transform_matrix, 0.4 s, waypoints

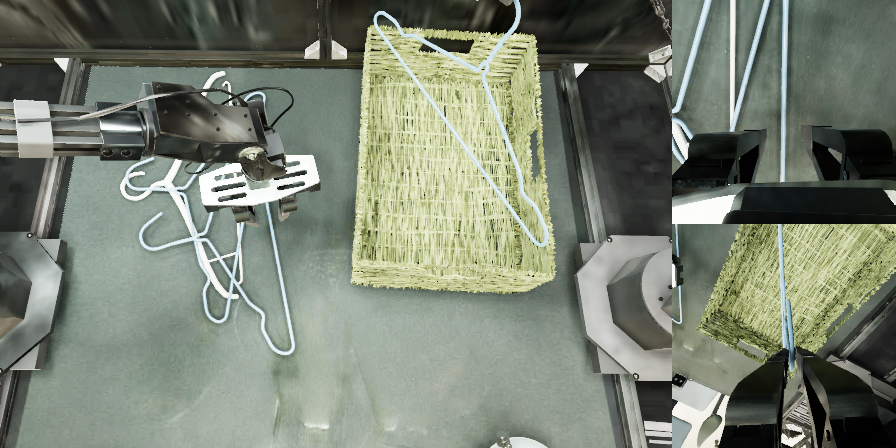R 253 -191 345, -8 10 -99, 49 -86 -13, 2. L 124 78 49, 0 -1 -100, 24 -97 1, 28. Camera -117 -18 710, 33 -1 -94, 1 -100 1
right matrix: 0.869 0.489 -0.080 0.253 0.495 -0.863 0.105 -0.191 -0.018 -0.131 -0.991 0.345; gripper: 0.002
left matrix: 0.972 0.236 -0.004 0.124 0.236 -0.972 -0.008 0.078 -0.005 0.007 -1.000 0.049; gripper: 0.028

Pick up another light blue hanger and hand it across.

right matrix: 0.877 0.475 -0.069 0.250 0.479 -0.873 0.086 -0.198 -0.020 -0.109 -0.994 0.313; gripper: 0.000
left matrix: 0.972 0.236 -0.006 0.126 0.236 -0.972 -0.001 0.077 -0.006 0.000 -1.000 0.021
